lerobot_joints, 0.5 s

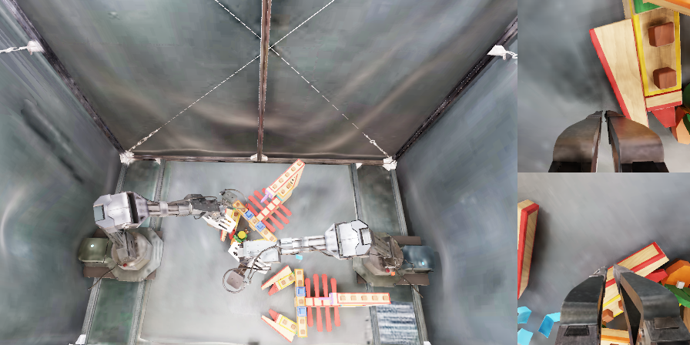R joints 3 33 -15 0 72 -57, -26 25 57, 0 -3 -100, 51 86 -2, 4. L joints 21 10 31 1 50 -42, 111 164 23, -1 1 -100, -48 -88 -1, 2. Camera -220 17 1235, 43 -1 -90, 2 -100 2
{"right_j1.pos": 3.4, "right_j2.pos": 33.1, "right_j3.pos": -14.8, "right_j4.pos": 0.1, "right_j5.pos": 71.7, "right_j6.pos": -56.5, "right_grip.pos": 5, "left_j1.pos": 20.9, "left_j2.pos": 9.5, "left_j3.pos": 31.3, "left_j4.pos": 1.1, "left_j5.pos": 49.5, "left_j6.pos": -42.1, "left_grip.pos": 2}

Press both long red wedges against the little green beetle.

{"right_j1.pos": 6.5, "right_j2.pos": 26.1, "right_j3.pos": -13.5, "right_j4.pos": 0.0, "right_j5.pos": 76.1, "right_j6.pos": -56.1, "right_grip.pos": 20, "left_j1.pos": 20.8, "left_j2.pos": 3.2, "left_j3.pos": 29.9, "left_j4.pos": 0.6, "left_j5.pos": 56.8, "left_j6.pos": -41.6, "left_grip.pos": 17}
